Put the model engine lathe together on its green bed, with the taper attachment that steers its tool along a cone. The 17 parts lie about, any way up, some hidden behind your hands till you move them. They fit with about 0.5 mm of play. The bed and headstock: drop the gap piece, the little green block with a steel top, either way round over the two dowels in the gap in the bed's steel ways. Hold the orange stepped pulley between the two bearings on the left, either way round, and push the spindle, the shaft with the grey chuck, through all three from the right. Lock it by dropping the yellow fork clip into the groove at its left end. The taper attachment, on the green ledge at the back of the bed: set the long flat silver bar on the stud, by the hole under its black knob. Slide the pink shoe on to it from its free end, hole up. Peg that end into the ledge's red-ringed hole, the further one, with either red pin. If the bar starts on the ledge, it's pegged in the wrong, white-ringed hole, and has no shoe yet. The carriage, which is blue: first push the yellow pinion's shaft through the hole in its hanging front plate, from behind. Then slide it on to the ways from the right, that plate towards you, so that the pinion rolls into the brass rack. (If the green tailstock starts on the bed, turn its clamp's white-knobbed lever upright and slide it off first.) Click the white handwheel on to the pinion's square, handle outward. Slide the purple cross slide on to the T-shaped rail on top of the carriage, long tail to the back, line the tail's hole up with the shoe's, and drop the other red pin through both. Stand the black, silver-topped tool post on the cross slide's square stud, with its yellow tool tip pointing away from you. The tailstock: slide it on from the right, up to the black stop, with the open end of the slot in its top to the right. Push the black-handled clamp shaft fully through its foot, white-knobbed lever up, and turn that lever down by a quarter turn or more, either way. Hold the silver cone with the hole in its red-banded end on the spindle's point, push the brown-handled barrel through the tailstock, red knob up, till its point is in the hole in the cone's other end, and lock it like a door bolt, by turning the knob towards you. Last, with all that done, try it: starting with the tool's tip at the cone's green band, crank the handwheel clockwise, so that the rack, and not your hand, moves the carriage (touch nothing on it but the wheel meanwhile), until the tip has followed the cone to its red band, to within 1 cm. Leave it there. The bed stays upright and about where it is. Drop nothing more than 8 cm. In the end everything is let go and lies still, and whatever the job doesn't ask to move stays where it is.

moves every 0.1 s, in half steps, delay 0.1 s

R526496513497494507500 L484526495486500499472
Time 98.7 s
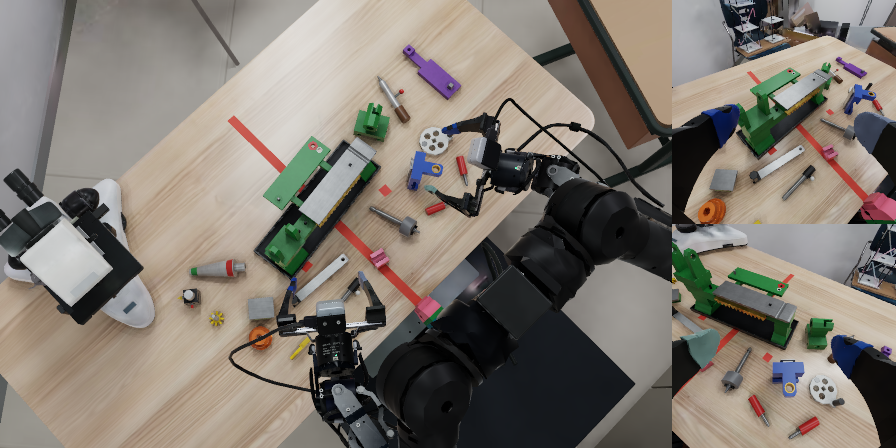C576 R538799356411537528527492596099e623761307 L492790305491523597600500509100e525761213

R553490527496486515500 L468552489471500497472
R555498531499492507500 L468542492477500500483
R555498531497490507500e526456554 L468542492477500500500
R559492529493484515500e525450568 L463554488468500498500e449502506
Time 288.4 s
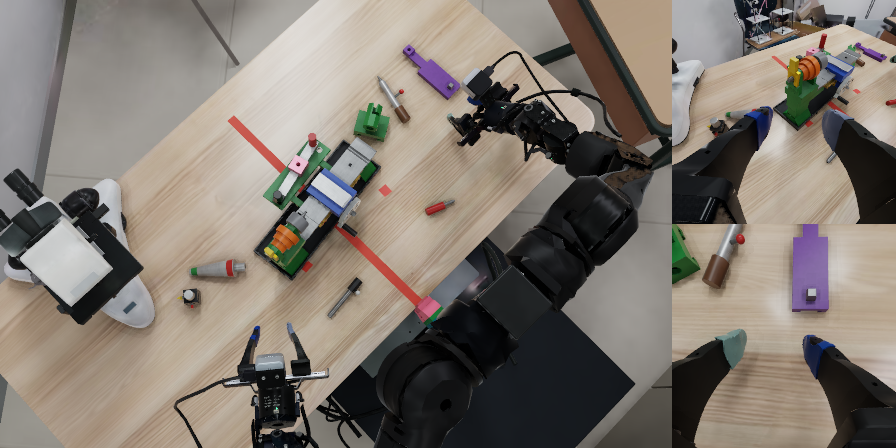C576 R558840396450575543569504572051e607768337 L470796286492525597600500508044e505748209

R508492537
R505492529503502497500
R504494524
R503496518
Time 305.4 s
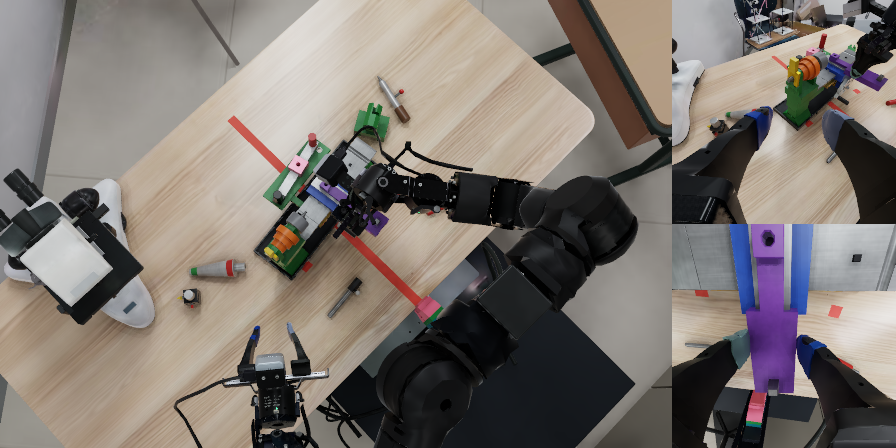C576 R505822340486599510562501579040e566779330 L470796286492525597600500508044e505748209

R496500505
hold
hold
hold
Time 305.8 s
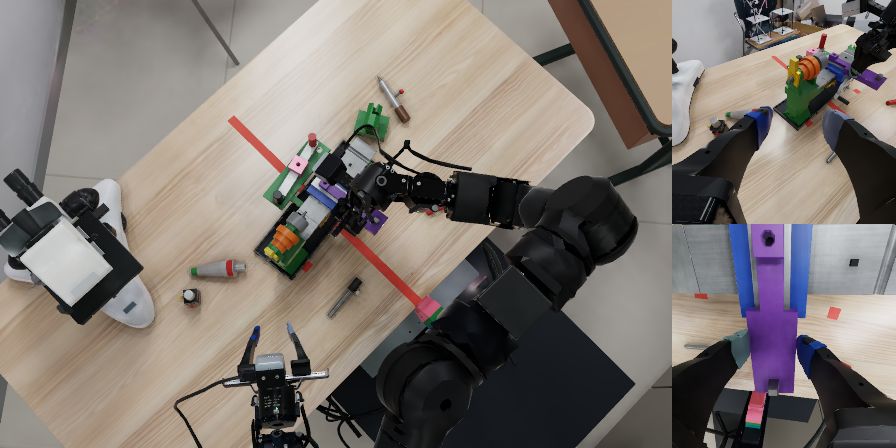C576 R505822341486599510562501579040e565778331 L470796286492525597600500508044e505748209

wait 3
R503502500501498498490
R504502498503500500490
R498502506
R490500510
R486500514
R483502515
R482500516
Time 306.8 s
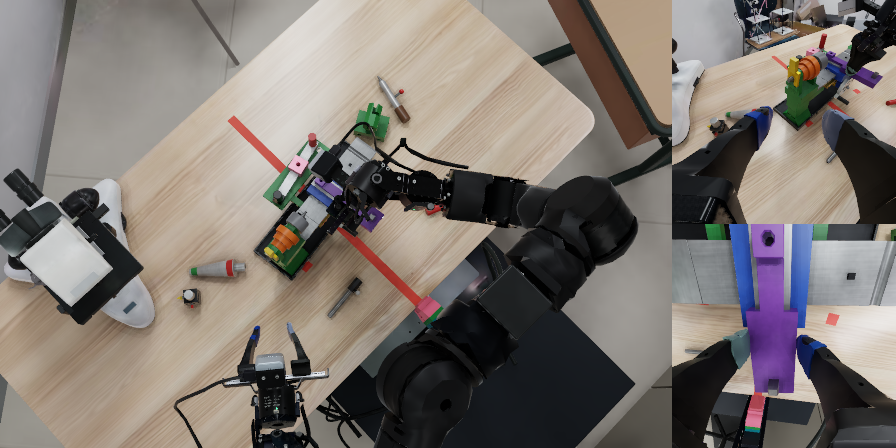C576 R502822343486598511562500579040e563778331 L470796286492525597600500508044e505748209

R482500516
R482500516
R482500516
R482500516
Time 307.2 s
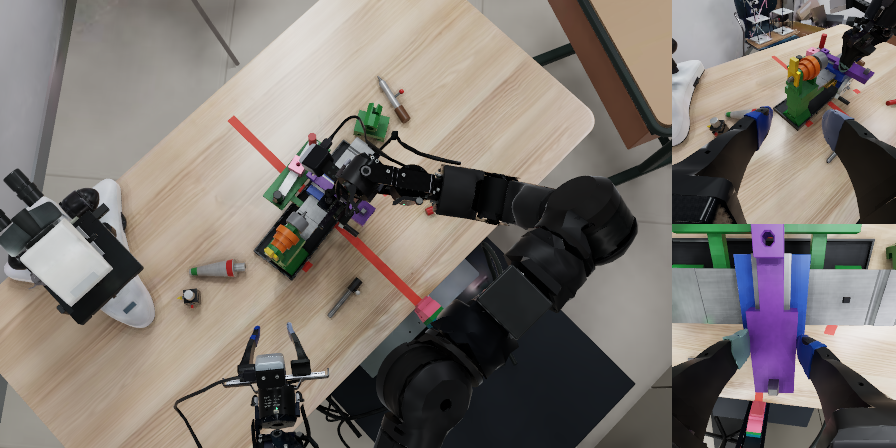C576 R499822346486598511562500579040e559776332 L470796286492525597600500508044e505748209

R482500519
R483498517
R486498514e488486518
R488500511e491486518
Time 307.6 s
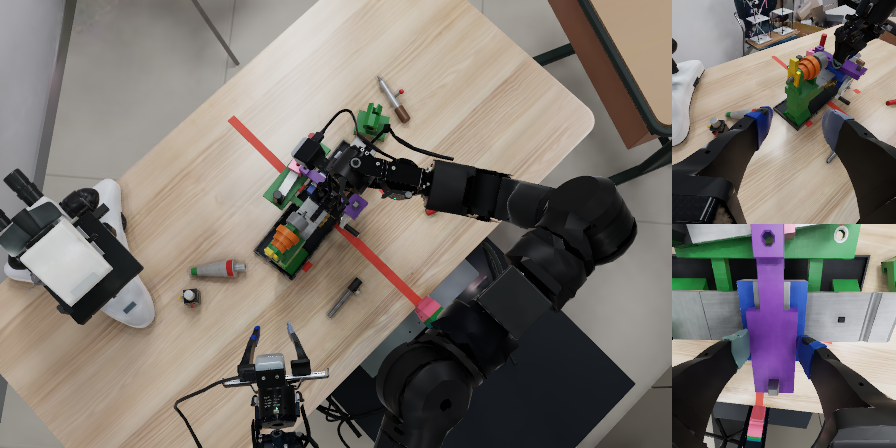C576 R495822348486598510562501579040e556774333 L470796286492525597600500508044e505748209

R489498514
R489498517
R487498513
R491498505
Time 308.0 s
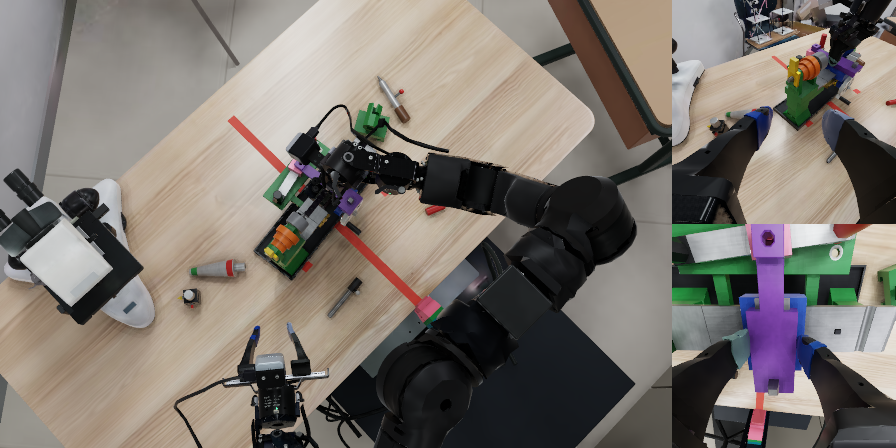C576 R493822351486598511562500579040e554772335 L470796286492525597600500508044e505748209

R496500502
hold
hold
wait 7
R502500501500500500518
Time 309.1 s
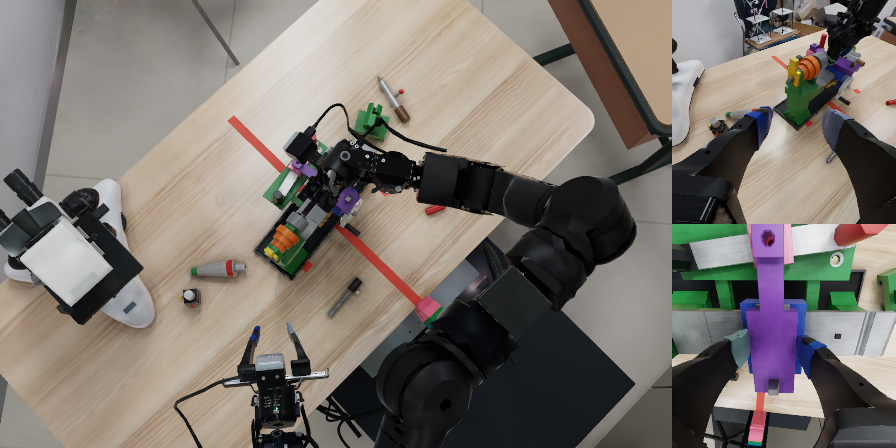C576 R493822351486598511562500579040e553771335 L470796286492525597600500508044e505748209

R502500501500500500518
R502500501500500500512
hold
R504478498
